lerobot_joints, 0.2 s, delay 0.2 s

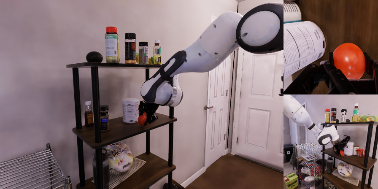R joints 14 26 -16 -107 30 167 -114, 771 -29 35, 57 2 -82, -82 -1 -57, 51. Camera 116 539 308, 75 -64 -14, -65 -76 -1
{"j1.pos": 14.2, "j2.pos": 26.3, "j3.pos": -16.1, "j4.pos": -106.5, "j5.pos": 29.8, "j6.pos": 166.9, "j7.pos": -114.5, "grip.pos": 58}

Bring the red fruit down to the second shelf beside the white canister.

{"j1.pos": 12.6, "j2.pos": 28.9, "j3.pos": -14.8, "j4.pos": -103.9, "j5.pos": 30.8, "j6.pos": 168.3, "j7.pos": -115.6, "grip.pos": 12}
